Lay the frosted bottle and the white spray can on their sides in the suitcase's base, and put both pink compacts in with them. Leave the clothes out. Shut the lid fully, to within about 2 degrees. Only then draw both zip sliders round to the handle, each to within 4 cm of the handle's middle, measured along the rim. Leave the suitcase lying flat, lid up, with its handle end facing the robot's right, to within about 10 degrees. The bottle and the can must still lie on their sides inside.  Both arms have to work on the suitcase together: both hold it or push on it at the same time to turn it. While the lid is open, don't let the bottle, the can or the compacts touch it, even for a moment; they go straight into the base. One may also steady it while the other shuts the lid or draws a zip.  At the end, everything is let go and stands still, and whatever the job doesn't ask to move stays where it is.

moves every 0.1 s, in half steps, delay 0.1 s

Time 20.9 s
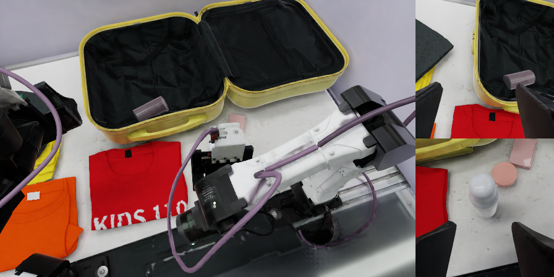C560 R503647317489547588599505510066 L417614334479524595593475527091

R491514522526492491500
R491514522525492493500
R491512520523492493500
R491510516521494492500
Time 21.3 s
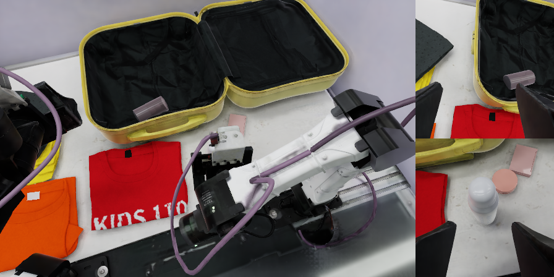C560 R503649319487541590599503512066 L417614334479524595593475527091

R489506513517494493500
R490506512515496492500
R492504512514496494500
R493504510515496492500
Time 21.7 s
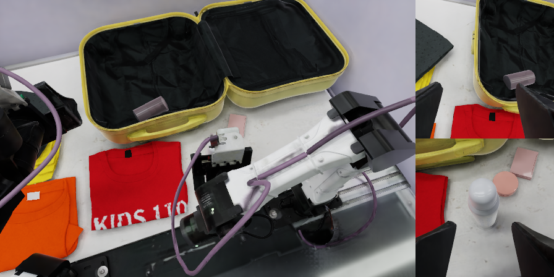C560 R503649319487539591599503513066 L417614334479524595593475527091

R494504511513496493500
R498502508508498494500
R498500506
hold
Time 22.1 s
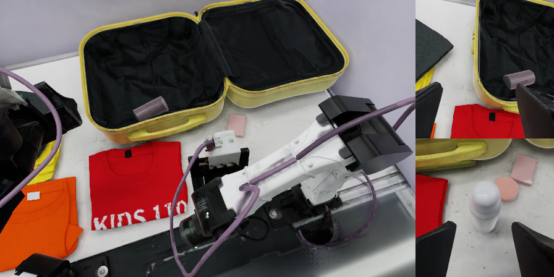C560 R502649320486535593599500515066 L417614334479524595593475527091

hold
hold
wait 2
R502504501498500499509
R501506504498500499509
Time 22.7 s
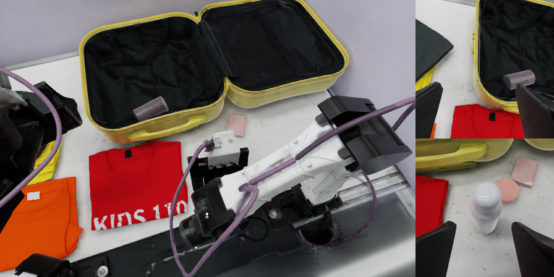C560 R502649320486534593599499515067 L417614334479524595593475527091

R501512511498500499506
R501518515
R501524523
R498526527
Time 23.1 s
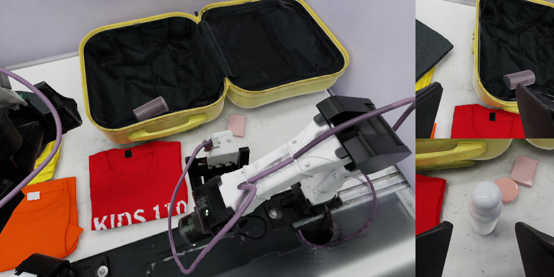C560 R502652322487535593599497515074 L417614334479524595593475527091

R494518519500500506500
R490514518499498508500
R487510515499498510500
R492512518499498508500
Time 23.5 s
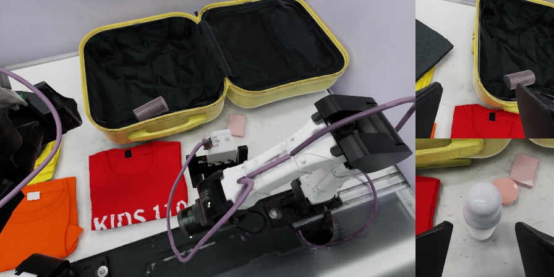C560 R502656325487535593599496515074 L417614334479524595593475527091

R493506515499498508500
R490502512499498508500
R491502510499498508500
R492504512499500508500
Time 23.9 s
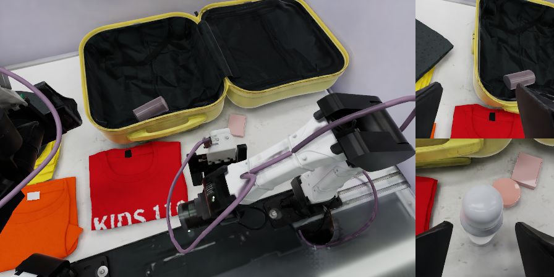C560 R502659327487535593599496515074 L417614334479524595593475527091

R494502511500500506500
R493498510501500509500
R493498508501500509500
R496496507501500509500
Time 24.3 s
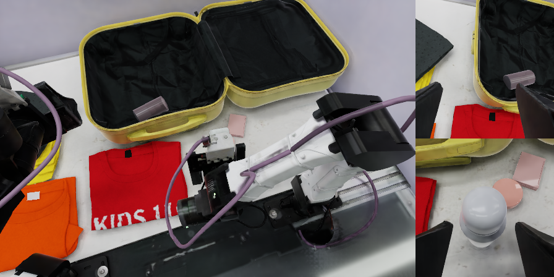C560 R502660328487536593599496516074 L417614334479524595593475527091

R496494505500500506500
R497490503500500506500
R497490503500500506500
R499490504499500508500
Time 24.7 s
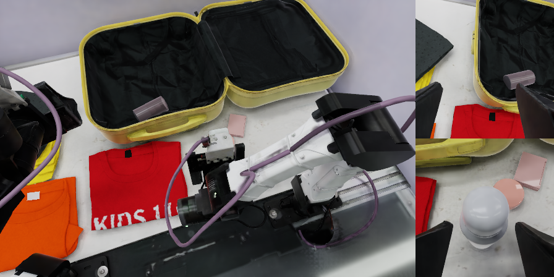C560 R501661328486535593599496516074 L417614334479524595593475527091

R499490504499500508500
R499490504500500506500
R497494501
hold
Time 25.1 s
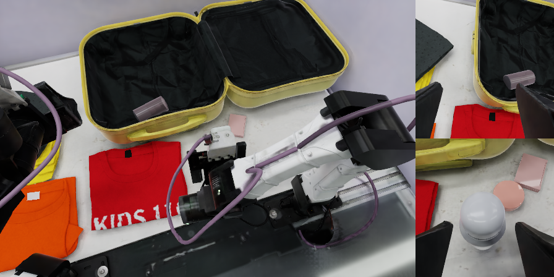C560 R501660329485535592599499516074 L417614334479524595593475527091

hold
hold
R500502500500500500460
R500502500500500500460
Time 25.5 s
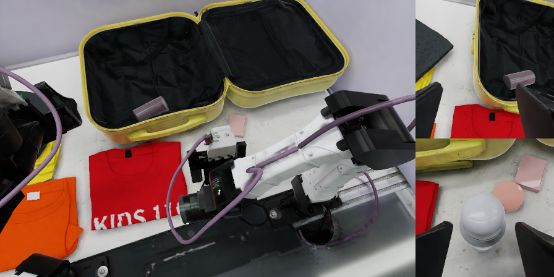C560 R501660329485535593599499516069 L417614334479524595593475527091

R500502500500500500461
R500502500500500500482
R500502500500500500483
R500502500500500500483
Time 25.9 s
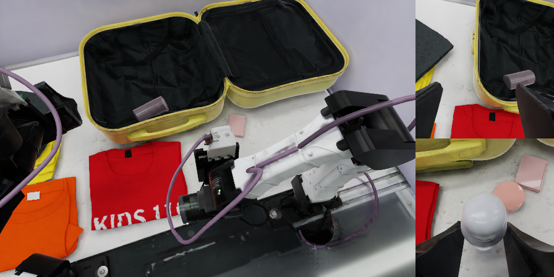C560 R501660329485535593599499516043 L417614334479524595593475527091

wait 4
R500494500
R500486500
R495466496
R487444494
R471412485
R459392478
R454388479494504505490
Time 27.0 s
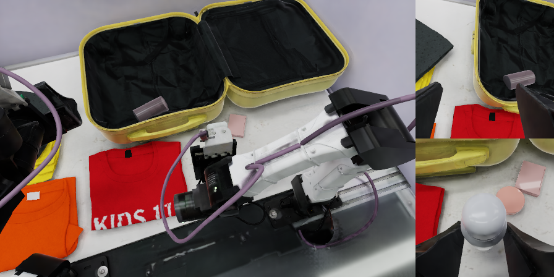C560 R498653328486535593599499516043 L417614334479524595593475527091

R455396482491506501490
R459418497483508501490
R462432509475512505490
R464450528463514509490
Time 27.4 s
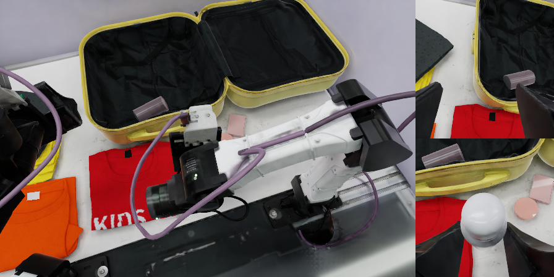C560 R488637327485536592599506513043 L417614334479524595593475527091

R461458542456514513490
R455470549449510515490
R445472548447506523490
R435474547445502527490
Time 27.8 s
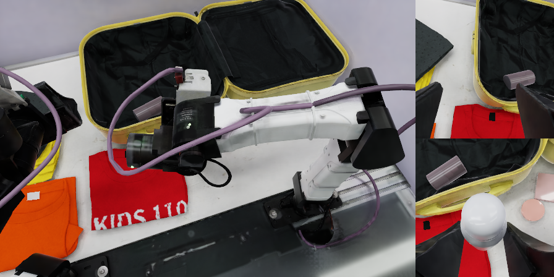C560 R485629336493550586599515499043 L417614334479524595593475527091

R430476547444498531490
R442484526457494524490
R441486527457492528490
R436484530459492531490
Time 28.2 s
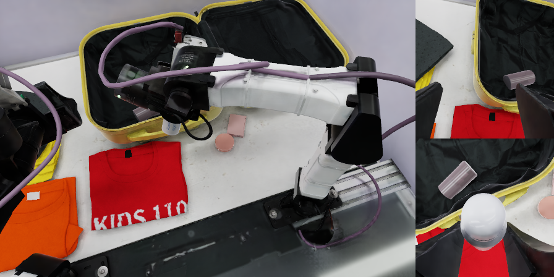C560 R479627347493566575597523488043 L417614334479524595593475527091

R440482525465492531490
R437482541464494535490
R434488542461494536490
R435486532466492533490
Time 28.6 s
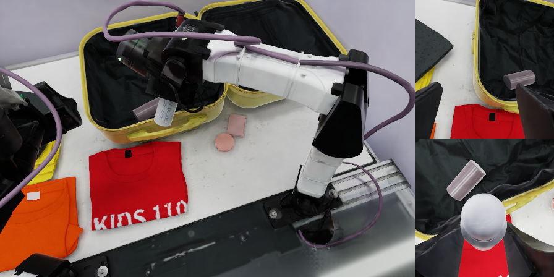C560 R475627355488577563594530481043 L417614334479524595593475527091

R432494543466494535490
R432502541465492537490
R434498538467492538490
R431506545466494540490
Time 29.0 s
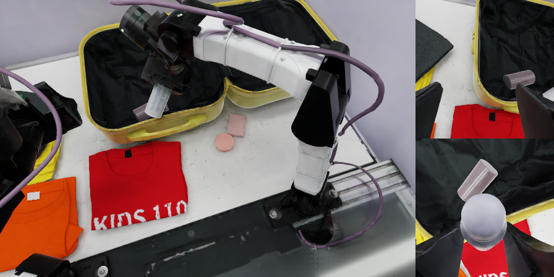C560 R470631365483584551590535472043 L417614334479524595593475527091

R431510545466494540490
R428508542468492540490
R427514544468494540490
R429518545468494542490
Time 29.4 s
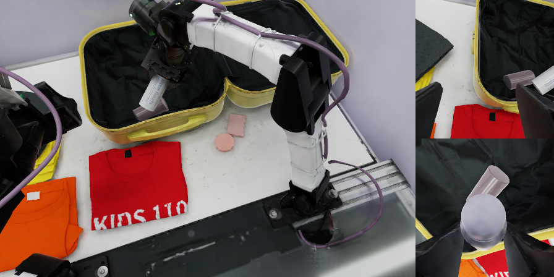C560 R466639374477590538586537464043 L417614334479524595593475527091

R430514543470494543490
R429518547471496545490
R430518549471496545490
R429514547471498545490
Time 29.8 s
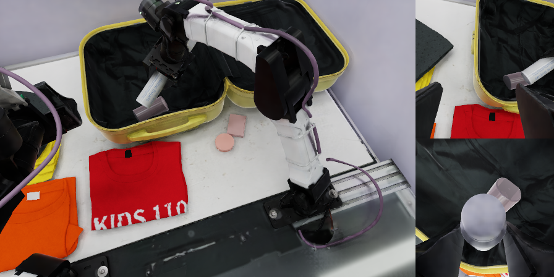C560 R463648381471592527582538457043 L417614334479524595593475527091

R430516549470498547490
R432518548470500547490
R439514539473498544490
R444522532474498542490
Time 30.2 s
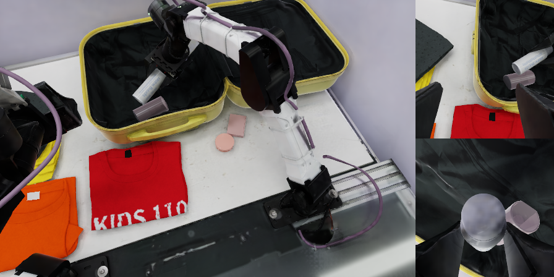C560 R458658391461591516576541449043 L417614334479524595593475527091

R446518525479498540490
R446504519483496539490
R450496513489496536490
R453488510494496534490
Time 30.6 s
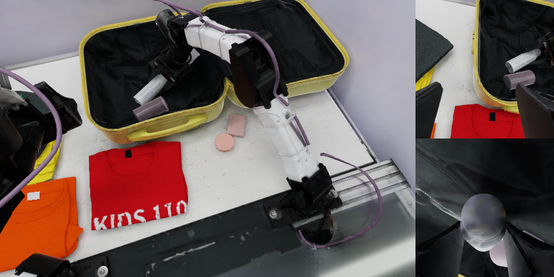C560 R456669395455589507571540443043 L417614334479524595593475527091

R460486508497496529490
R463492503496496526490
R470492497493496521490
R475498494492496518490
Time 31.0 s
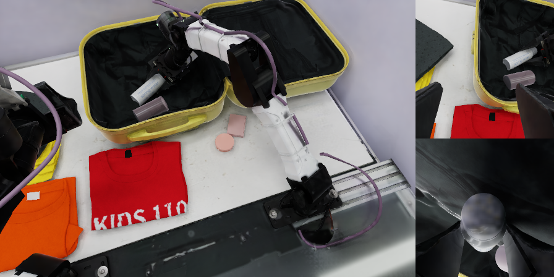C560 R454670397450586508569545443043 L417614334479524595593475527091

R477502493493496517490
R479506493493496517490
R481512494493496515490
R482510492494496513490
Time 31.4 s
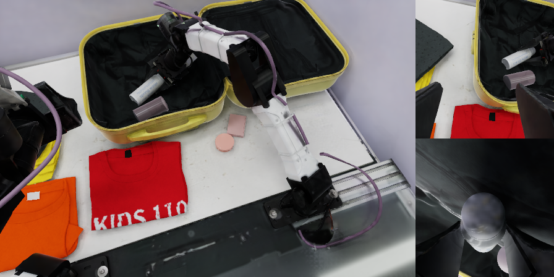C560 R453671397447585507567547443043 L417614334479524595593475527091

R483510493494496511490
R484512491493496508490
R486512491493496508490
R487510489493496508490
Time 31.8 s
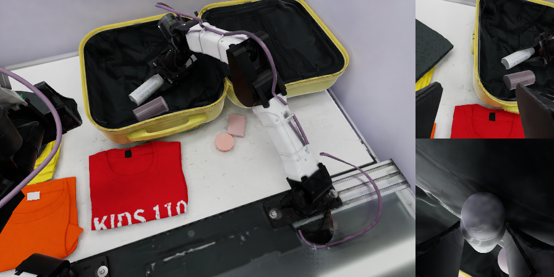C560 R452671397446584507567548443043 L417614334479524595593475527091

R487510489493496508490
R487510489494496506490
R488510490494496506490
R488510490494496506490
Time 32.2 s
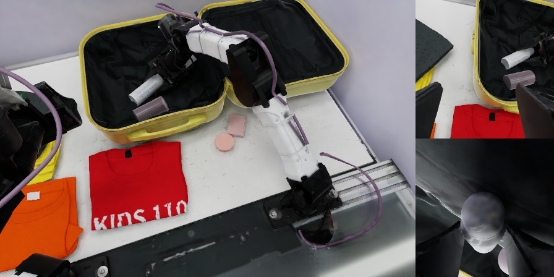C560 R452671397445583507566548443043 L417614334479524595593475527091

R488508490494496506490
R490510491494496505490
R493508489495498503490
R497508491
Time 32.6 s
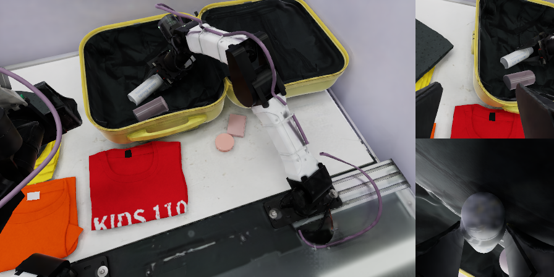C560 R451671397443582506565550443043 L417614334479524595593475527091

R501508492
R504510495
R504510495
R504510495
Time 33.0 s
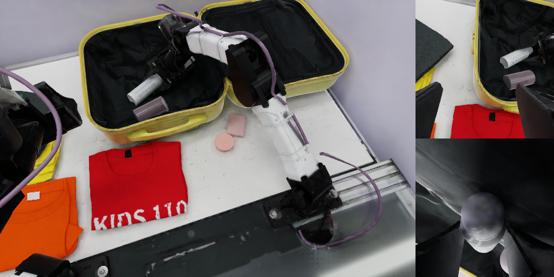C560 R451671397442581506565550443043 L417614334479524595593475527091

R504510495
R504508495
R504508495
R504508495
R504508495
R504508495
R504508495497500497518
R504508495497500497518
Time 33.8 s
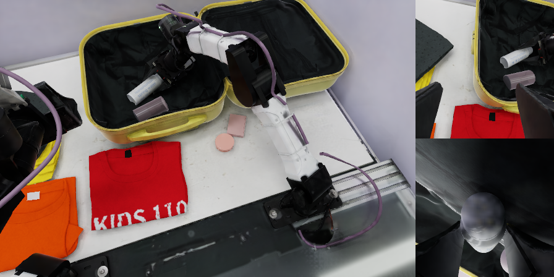C560 R451671397442581506565550443043 L417614334479524595593475527091

R504508495497500497516
R508508494500498494500
R508510494500498494500
R508510494500498494500
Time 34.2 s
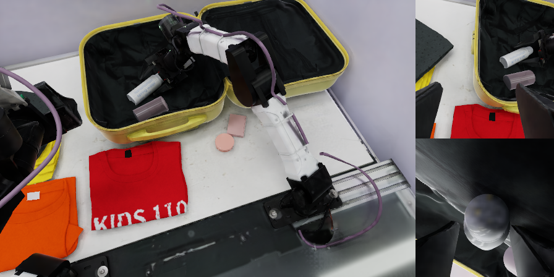C560 R450671398440580505563551442058 L417614334479524595593475527091

R508510494500498494500
R508508494500498494500
R508508494500498494500
R510502495500498494500
R513494493500498494500
R517476493500498494500
R522458490502498492500
R527430481506496489500
R528402477512496489500
R528368465523492486500
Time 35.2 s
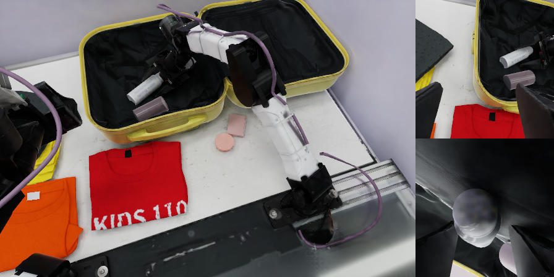C560 R452671395444583501566546440059 L417614334479524595593475527091

R520336456535490488500
R505336472538490499500
R492346491536492511500
R502342488540492513500
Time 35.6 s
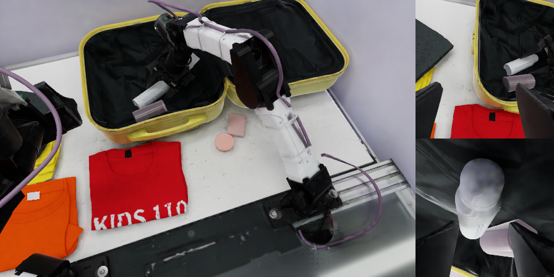C560 R458666386458591500576535445059 L417614334479524595593475527091

R519340473545490504500
R515346478542492507500
R495346496541492517500
R499354497540492519500
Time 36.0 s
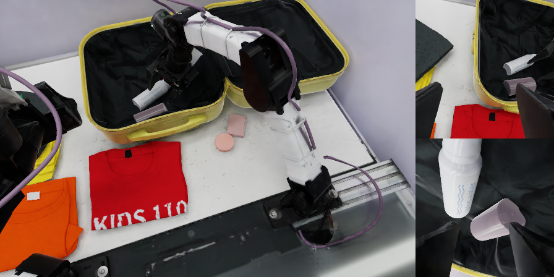C560 R462658379465594505581533451059 L417614334479524595593475527091

R519370487539492510500
R534368473541492504500
R537354463546490506500
R517360480544492514500
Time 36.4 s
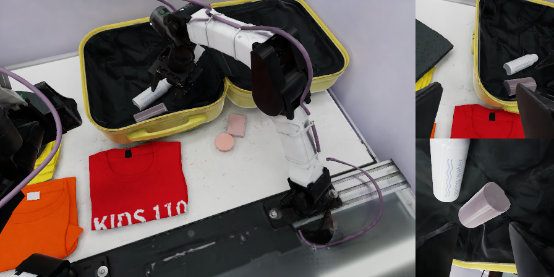C560 R468652372472596510586529458059 L417614334479524595593475527091

R523370480542492513500
R527384481541492511500
R540400467542490505500
R546398456545488504500
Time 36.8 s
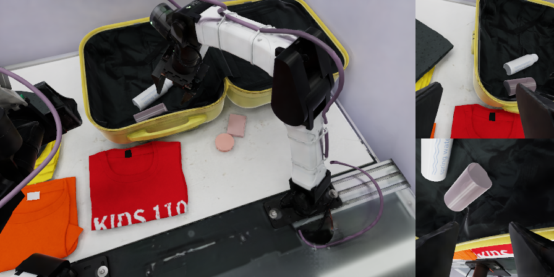C560 R474647366477596517589527465059 L417614334479524595593475527091

R541396456546488506500
R541410463546488506500
R544428468547490504500
R544444468543490503500
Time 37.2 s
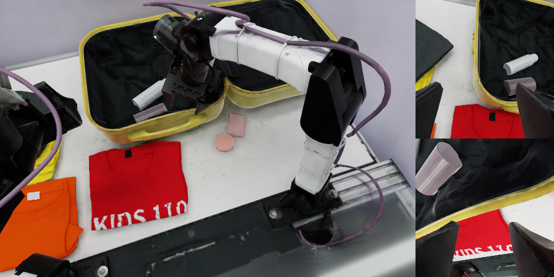C560 R484644354485596525595521475059 L417614334479524595593475527091

R538456474544492506500
R531464481544492508500
R530472484543492509500
R523482495545492510500
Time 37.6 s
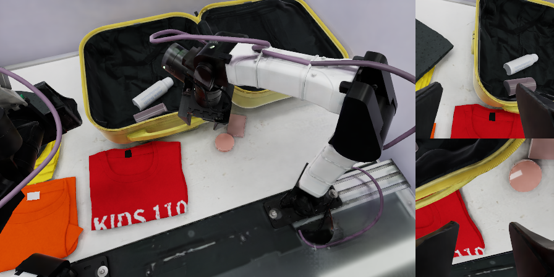C560 R496648344496594533598510485059 L417614334479524595593475527091

R516490501544492512500
R510494507544494514500
R503502516544494514500
R495506522541496515500
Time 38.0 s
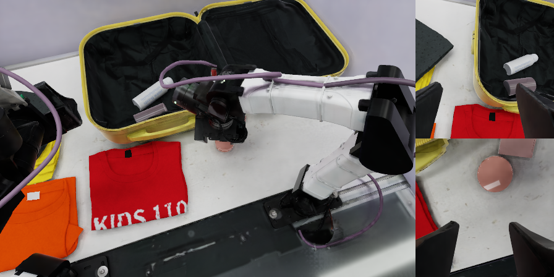C560 R506657338504591542600499493059 L417614334479524595593475527091

R487506527541496517500
R475490532535498524500
R466482535533500527500
R459476535530500531500
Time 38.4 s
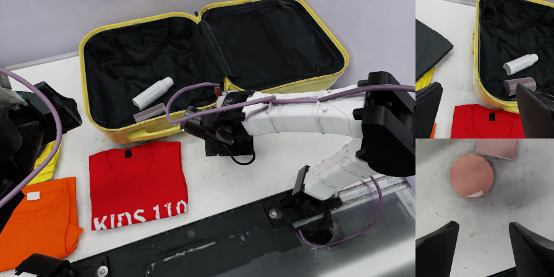C560 R513666336510586550599490497059 L417614334479524595593475527091

R460478533529500528500
R459478531526500529500
R457472530526500529500
R455470530524500531500
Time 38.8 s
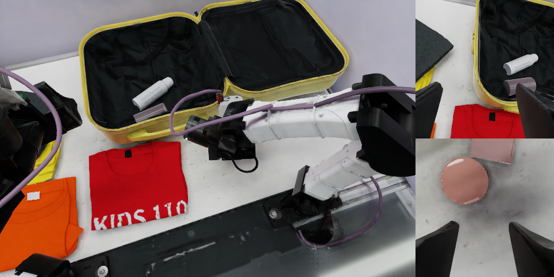C560 R515671336511583555599487498059 L417614334479524595593475527091

R453468529522500530500
R455468530520502529500
R455470530520502529500
R456472528521500528500
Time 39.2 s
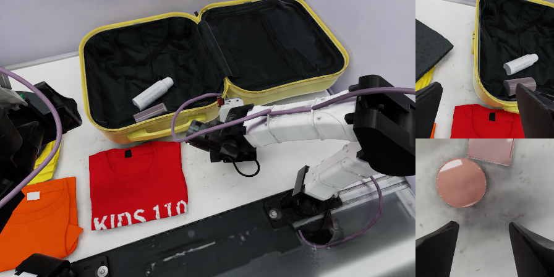C560 R516672337512581557599487499059 L417614334479524595593475527091

R454468527519500527500
R450464526518500529500
R449460528516502530500
R450460526516502530500
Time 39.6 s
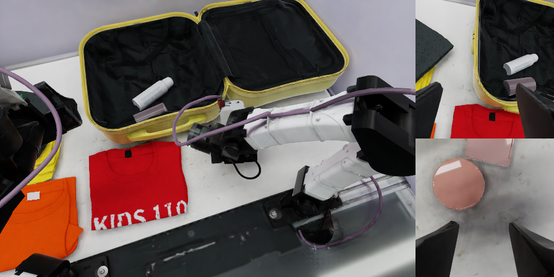C560 R516673337511580558599487499059 L417614334479524595593475527091

R452462525514502528500
R452462525514502528500
R455462523514502528500
R460464519511502525500
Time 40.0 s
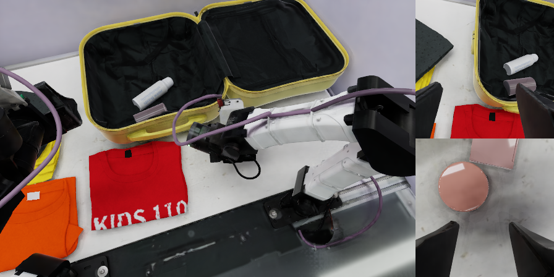C560 R514673338509579560599490499059 L417614334479524595593475527091

R468472515509502518500
R478484510505502510500
R490494505
hold
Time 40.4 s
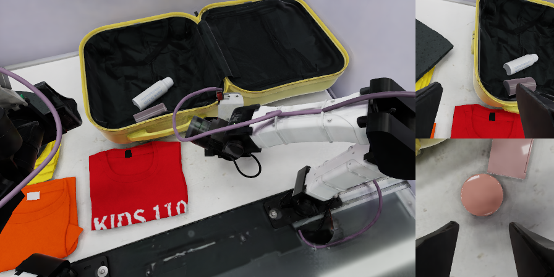C560 R510668340502577564600499498059 L417614334479524595593475527091

R503504499
R503504497
R503504497
R503504497
R503504497
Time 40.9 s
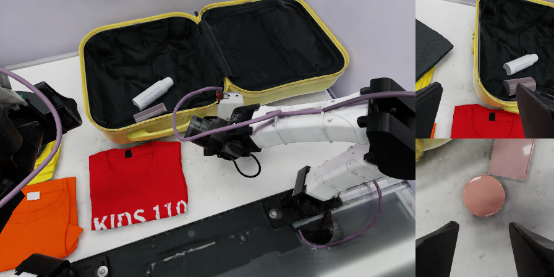C560 R510668340502577564600500498059 L417614334479524595593475527091

R503504499
R503504499
R503502499
hold
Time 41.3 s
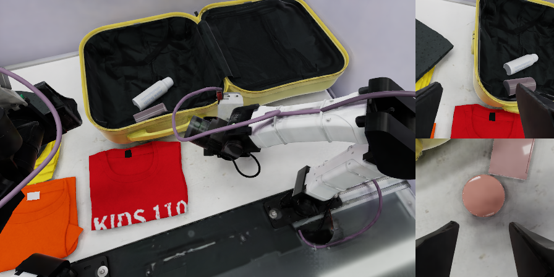C560 R510669340502577564600499497059 L417614334479524595593475527091

hold
hold
R501504503498498499527
R501508504498498499527
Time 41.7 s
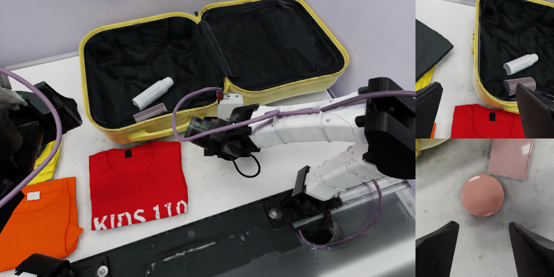C560 R510669340502577564600499497067 L417614334479524595593475527091

R500516513500498500520
R497524516
R498532525
R503538524
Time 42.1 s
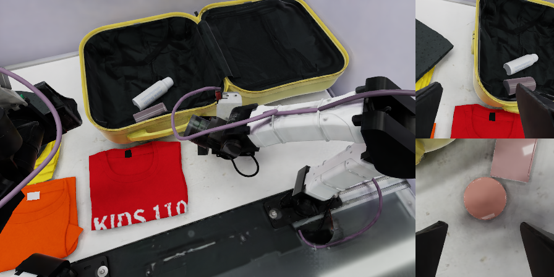C560 R509669342502576564600499498086 L417614334479524595593475527091

R506540521
R505532512
R501528509
R502526507
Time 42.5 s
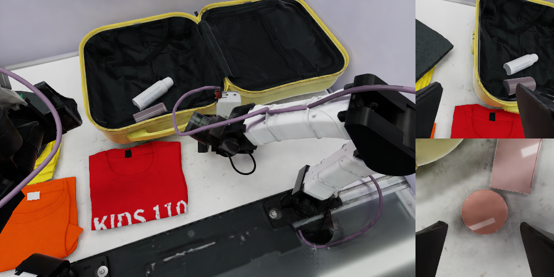C560 R509673345503576565600499497086 L417614334479524595593475527091

R504530508496496501500
R506532506494498500500
R505530506494496500500
R505530504494496500500
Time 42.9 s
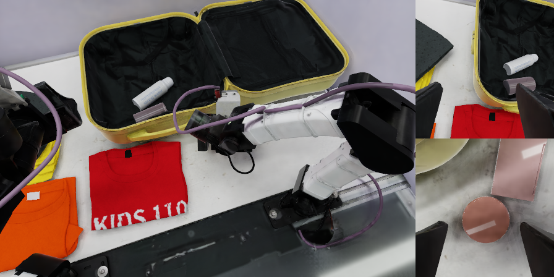C560 R509674347503575566600499497086 L417614334479524595593475527091

R504526499494496500500
R506522495494496500500
R504518493494496500500
R504518493494496500500
